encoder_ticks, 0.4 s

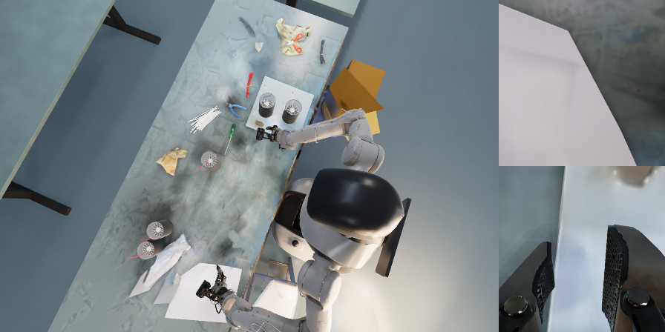R joints -80 -39 54 -103 -65 29 53, 391 -349 17, 52 -22 -82, 17 -92 36, 27. L joints 119 -43 -116 -98 39 -21 -26, 374 504 149, 75 -13 -65, -17 -98 0, 120. Camera 319 90 1424, 7 -14 -99, -92 -39 -1
1134,1605,2665,879,1313,2372,2655,27,3399,1562,732,927,2496,1805,1747,120

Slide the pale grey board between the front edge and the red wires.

1136,1613,2667,888,1301,2388,2663,26,3399,1562,732,927,2496,1805,1747,121
